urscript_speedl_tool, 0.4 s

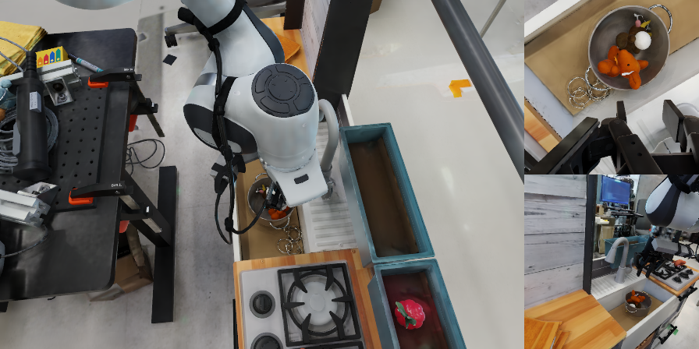R 47 630 286, 7 99 10, 41 -12 91, 40. Camera 701, -1 89 45, 100 1 0

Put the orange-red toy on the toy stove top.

speedl(in_tool([0.004, 0.011, 0.007, 0.00, 0.00, 0.02]), a=5)
rq_move(137)
